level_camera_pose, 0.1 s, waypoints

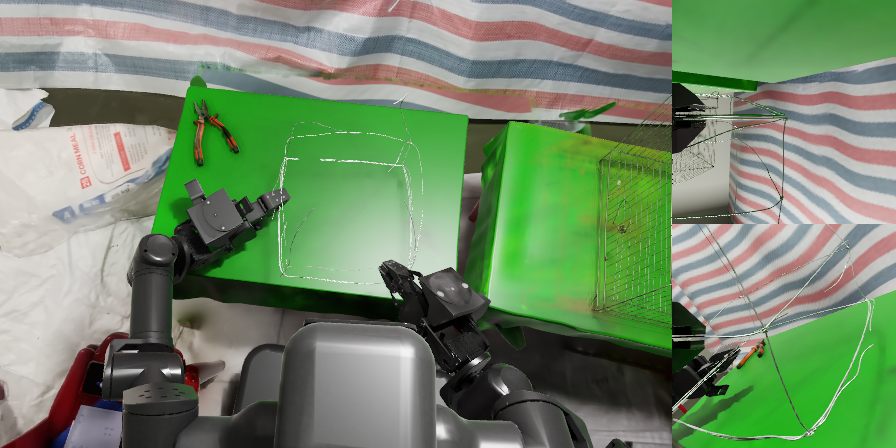R 96 1066 259, -57 32 76, -28 79 -54, 3. L -123 1146 436, 85 0 52, 0 -100 1, 5. Camera 1246, -1 95 31, 100 1 0
R524767315443532576472579446003 L469786359585500552500400501005

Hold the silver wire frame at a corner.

R524767313441531575473579446000 L468787360585501552500400501000
